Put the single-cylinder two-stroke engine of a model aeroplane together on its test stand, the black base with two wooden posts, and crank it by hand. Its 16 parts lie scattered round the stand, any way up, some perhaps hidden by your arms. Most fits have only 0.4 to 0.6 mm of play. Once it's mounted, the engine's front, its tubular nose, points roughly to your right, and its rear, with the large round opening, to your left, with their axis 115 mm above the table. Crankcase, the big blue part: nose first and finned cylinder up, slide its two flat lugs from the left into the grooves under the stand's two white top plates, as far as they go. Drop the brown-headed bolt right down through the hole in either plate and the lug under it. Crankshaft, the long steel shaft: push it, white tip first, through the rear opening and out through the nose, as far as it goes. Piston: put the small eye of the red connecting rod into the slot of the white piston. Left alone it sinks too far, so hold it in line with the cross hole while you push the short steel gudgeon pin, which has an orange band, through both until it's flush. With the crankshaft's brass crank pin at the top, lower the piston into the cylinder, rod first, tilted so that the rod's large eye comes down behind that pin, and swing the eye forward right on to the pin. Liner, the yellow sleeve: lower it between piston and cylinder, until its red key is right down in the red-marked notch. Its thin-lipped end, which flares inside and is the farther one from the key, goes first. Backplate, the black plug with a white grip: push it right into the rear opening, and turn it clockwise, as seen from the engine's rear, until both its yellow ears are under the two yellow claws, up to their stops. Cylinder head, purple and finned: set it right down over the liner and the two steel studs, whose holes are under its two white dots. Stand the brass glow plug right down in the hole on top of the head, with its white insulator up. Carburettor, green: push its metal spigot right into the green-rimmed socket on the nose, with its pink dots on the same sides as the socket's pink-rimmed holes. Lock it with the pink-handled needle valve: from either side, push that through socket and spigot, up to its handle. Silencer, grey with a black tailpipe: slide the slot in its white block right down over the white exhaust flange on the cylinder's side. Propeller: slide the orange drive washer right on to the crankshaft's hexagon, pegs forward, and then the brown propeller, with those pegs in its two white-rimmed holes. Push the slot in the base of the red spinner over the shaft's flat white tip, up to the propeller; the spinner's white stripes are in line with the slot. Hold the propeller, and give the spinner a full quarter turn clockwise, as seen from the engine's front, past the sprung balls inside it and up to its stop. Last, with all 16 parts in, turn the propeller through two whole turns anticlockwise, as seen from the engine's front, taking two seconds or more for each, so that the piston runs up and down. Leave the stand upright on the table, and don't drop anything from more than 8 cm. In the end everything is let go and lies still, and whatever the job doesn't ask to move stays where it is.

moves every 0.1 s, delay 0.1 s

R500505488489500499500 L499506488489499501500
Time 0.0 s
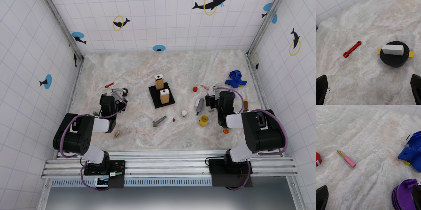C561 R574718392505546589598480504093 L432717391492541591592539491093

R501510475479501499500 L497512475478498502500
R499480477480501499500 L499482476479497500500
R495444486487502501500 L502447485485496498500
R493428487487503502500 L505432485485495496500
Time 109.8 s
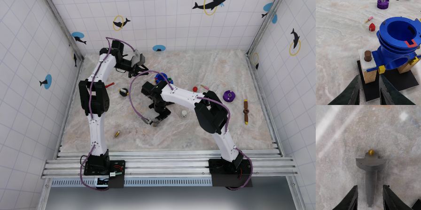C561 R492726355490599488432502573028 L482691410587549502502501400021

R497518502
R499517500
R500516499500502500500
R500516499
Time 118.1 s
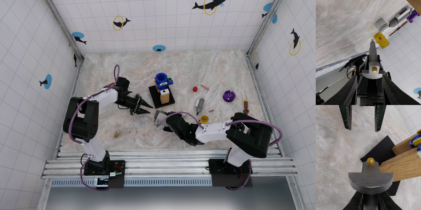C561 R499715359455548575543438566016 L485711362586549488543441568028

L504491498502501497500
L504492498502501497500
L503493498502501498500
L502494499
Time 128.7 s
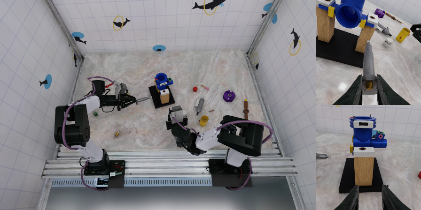C561 R510702361479513597598495521026 L465703377593530523532470410016

R497496505501501502500 L506496543529503502490
R498499503 L512497532521502502490
L517501518512502501490
L519505511506501501490
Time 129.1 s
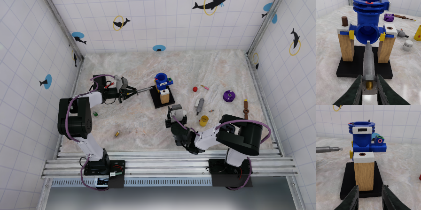C561 R510701363481511597598498520026 L467701388593525527529494404016

L511507510503499501490
L503508510502497501490
L497509510501497502490
L496510509501497502490
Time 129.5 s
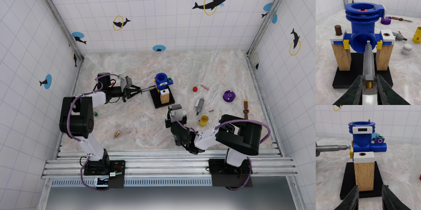C561 R509701363481511597598498520026 L471700388594523525526497404016

L496510508501497502490
L496510507501497502490
L497509507501497502490
L498505505
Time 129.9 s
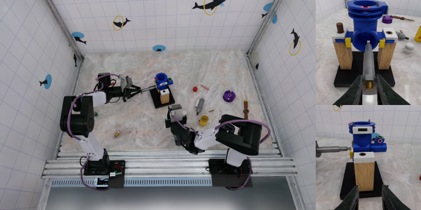C561 R509701363481511597598498520026 L471702390594524526527497404016

L499502503
L499501501
hold
hold
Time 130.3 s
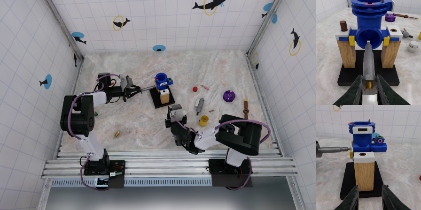C561 R509701363481511597598498520026 L471703391593525527529499404016

L500501498
L500501498
L500501498
L500501498
L500501498
L500501498
L500501498
L500501498
L500501498
L501501498
L500501498
L500501498
hold
L507500501
L513499504
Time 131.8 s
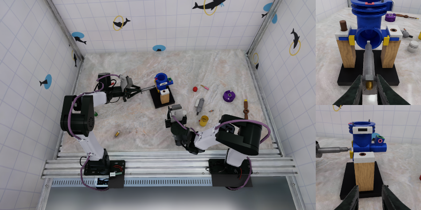C561 R509701363481511597598498520026 L471703391593525527529498404016

L511498505
L513498507
L512498509
L512497510503499501490
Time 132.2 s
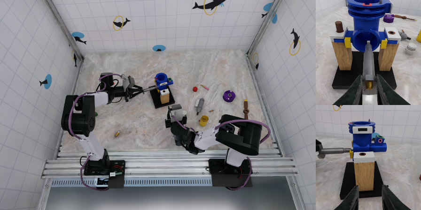C561 R509701363481511597598498520026 L474703390593525526528495404016

L510496510504499501490
L509495510504499501490
L508494512505499501490
L510494512505499500490
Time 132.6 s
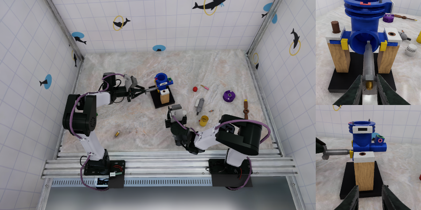C561 R509701363481511597598497520026 L477704390593526525528494404016

L511493512505499500490
L508491512506499500490
L505490512506499500490
L503490512506499500490
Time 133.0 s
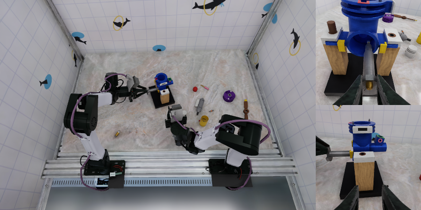C561 R509701363481511597598497520026 L479705390593526525528493404016

L502491512506499500490
L502491512506499500490
L502491512506499501490
L502491510506499500490
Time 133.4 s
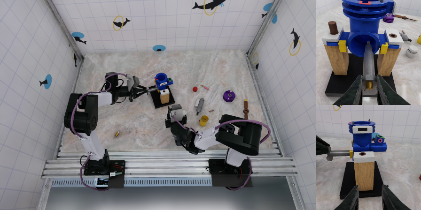C561 R509701363481511597598497520026 L479704391593526525528493404016

L502493507505500500490
L502497503
hold
hold
